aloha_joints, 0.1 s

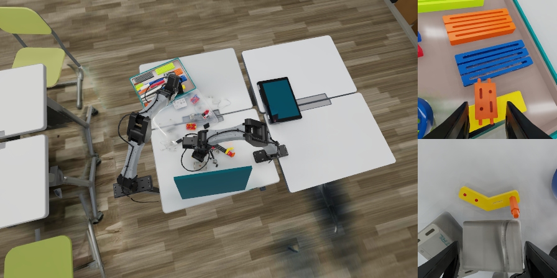R joints 75 120 87 -55 -7 30, 81 -7 37, -11 8 -99, 71 -70 -14, 64. L joints -36 147 122 -23 -13 -31, 546 50 44, 66 -20 -73, -8 -98 20, 37. Camera -166 31 1160, 28 -9 -96, -23 -97 2
[-0.628, 2.568, 2.123, -0.395, -0.224, -0.536, 0.38, 1.312, 2.091, 1.523, -0.957, -0.127, 0.524, 0.65]

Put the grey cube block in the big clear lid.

[-0.628, 2.568, 2.123, -0.395, -0.224, -0.536, 0.39, 1.312, 2.091, 1.523, -0.957, -0.127, 0.524, 0.55]
